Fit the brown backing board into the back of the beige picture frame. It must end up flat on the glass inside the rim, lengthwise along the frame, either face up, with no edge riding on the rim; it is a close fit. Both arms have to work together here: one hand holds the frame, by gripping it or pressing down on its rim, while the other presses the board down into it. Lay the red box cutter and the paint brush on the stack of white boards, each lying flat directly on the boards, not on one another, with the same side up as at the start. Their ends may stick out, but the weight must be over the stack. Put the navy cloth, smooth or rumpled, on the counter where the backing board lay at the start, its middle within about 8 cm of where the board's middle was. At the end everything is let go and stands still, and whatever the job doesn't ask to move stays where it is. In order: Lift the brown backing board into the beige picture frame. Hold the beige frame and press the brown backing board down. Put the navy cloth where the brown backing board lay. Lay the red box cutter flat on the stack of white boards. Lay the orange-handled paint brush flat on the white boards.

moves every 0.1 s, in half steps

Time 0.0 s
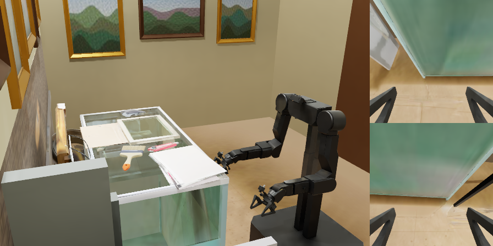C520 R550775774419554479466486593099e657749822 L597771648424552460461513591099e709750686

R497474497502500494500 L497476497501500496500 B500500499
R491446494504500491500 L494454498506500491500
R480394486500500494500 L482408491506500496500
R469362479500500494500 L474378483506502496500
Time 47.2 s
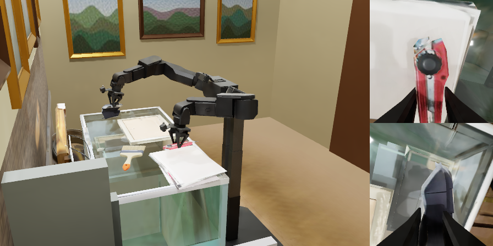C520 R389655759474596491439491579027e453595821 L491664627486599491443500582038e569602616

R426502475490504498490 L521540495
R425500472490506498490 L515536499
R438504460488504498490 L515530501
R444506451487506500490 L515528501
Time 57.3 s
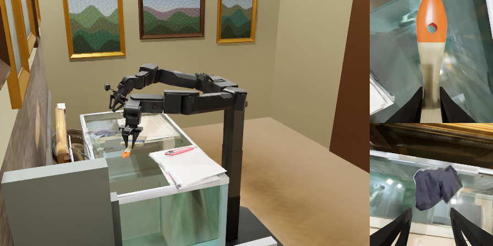C520 R401641697447581474452497588053e450599779 L439659609489598485401490506024e510605639

L577504460504512501490
L569502468502514501490
L567502476503516499490
L567500474500516500490
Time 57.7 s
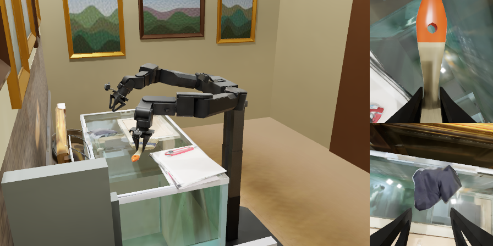C520 R401641697447581474452497588053e450599780 L452659602487598486402489514024e525604628

L573502469500514500490
L553506479503508499490
L550504480501508498490
L557502478500512500490
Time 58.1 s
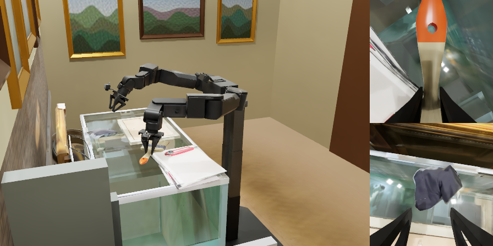C520 R401641697447581474452497588053e450599780 L462660597487598487403489521024e536604622

L572502473502514501490
L560504471502506501490
L556506476501506498490
L559504479501514498490
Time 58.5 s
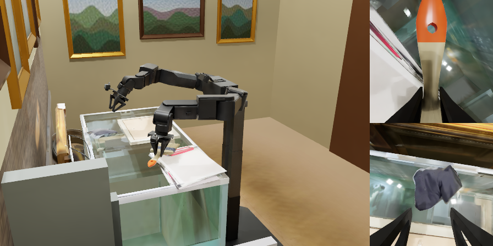C520 R401641697447581474452497588053e450599780 L472660591486598488404490528024e548604619

L569502474502514501490
L558506475
L557508478503506499490
L558504481501514498490
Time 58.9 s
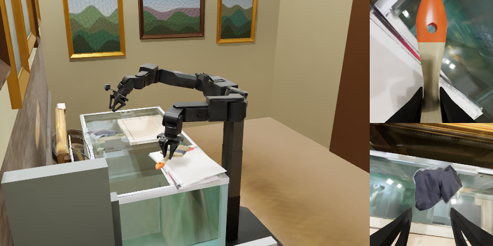C520 R401641697447581474452497588053e450599780 L483660586485598489407490534024e559604616

L569502474500512500490
L558506477
L554512480502506501490
L556510480502514501490e558502500
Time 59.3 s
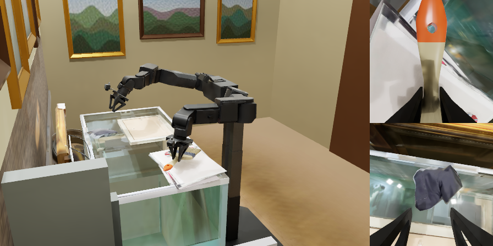C520 R401641697447581474452497587053e450599780 L493660580484598489410490541024e568606615

L561510480504510501490e558502500
L551530483
L531552492
L518556504
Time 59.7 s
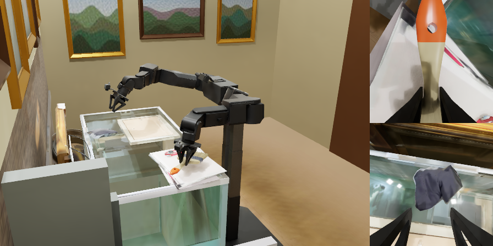C520 R401641696447581474452497587053e450599780 L499664576482598489411488543024e575606615

L516558508504502495490
L513544511503502497490
L511536511505502498490
L511526511505502498490
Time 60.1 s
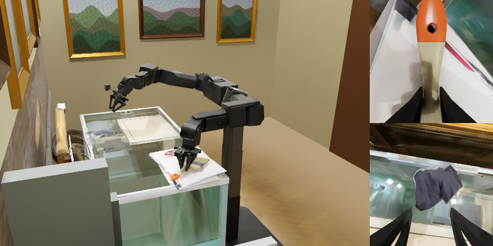C520 R401641696447581474452497587053e450599779 L500670576483598490411489544024e575608615

L514520507
L513516505503498497528
L512516507503500497528
L511516506505500498524
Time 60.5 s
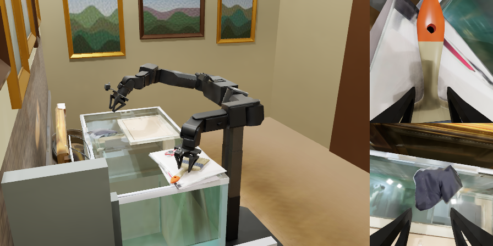C520 R401641696447581474452497587053e450599779 L500670577483598490411489544047e575608615

L511514506504500500505
L511514504
L507508503
L505508504
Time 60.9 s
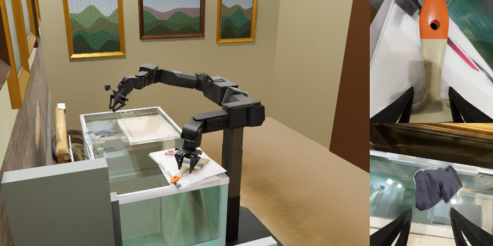C520 R401641696447581474452497587053e450599780 L501671577483598491411489544049e575609615

L503506503
L503506503
L503484503
L503464503
L498434499
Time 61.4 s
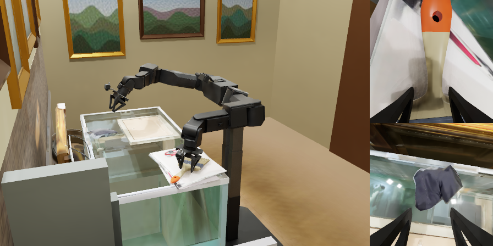C520 R401641696447581474452497587053e450599780 L502669578486599493411490544049e576608615

L492410493496500505500
L488412493496500505500
L488426493494500504500
L490452492494498504500
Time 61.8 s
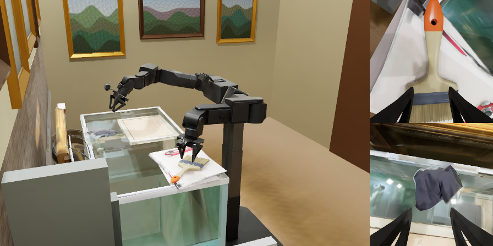C520 R401641696447581474452497587053e450599780 L503659578485599494411490545049e578606616

L486468493494498504500
L487478495
L487478495
L487478495
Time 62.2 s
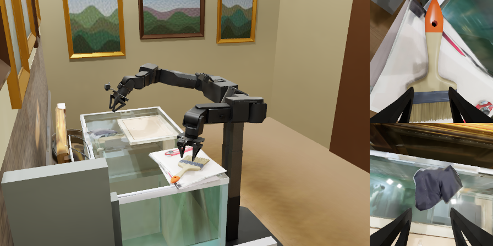C520 R401641696447581474452497587053e450599780 L503657578485599493411489544049e578605616

L487478495
L489480496
L495488496
L499494497
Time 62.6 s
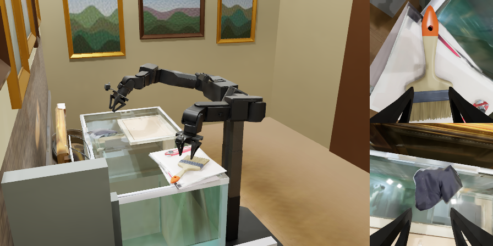C520 R401641696447581474452497587053e450599780 L502655578484598491411489544049e577604616

hold
hold
hold
hold
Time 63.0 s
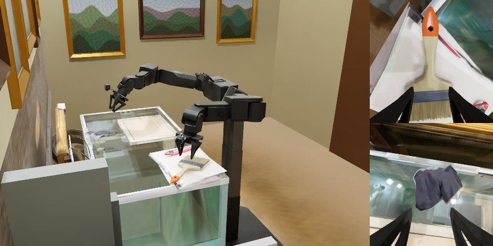C520 R401641696447581474452497587053e450599780 L502655578484598491411489544049e577604616

hold
hold
hold
hold
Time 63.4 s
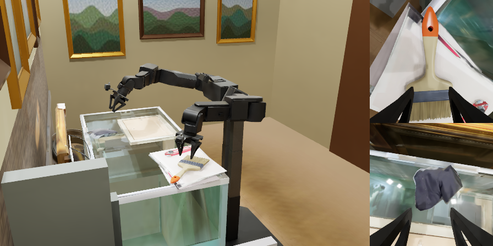C520 R401641696447581474452497587053e450599780 L502655578484598491411489544049e577604616

hold
hold
hold
hold
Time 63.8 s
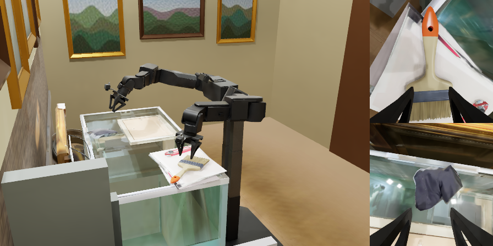C520 R401641696447581474452497587053e450599780 L502655578484598491411489544049e577604616

done
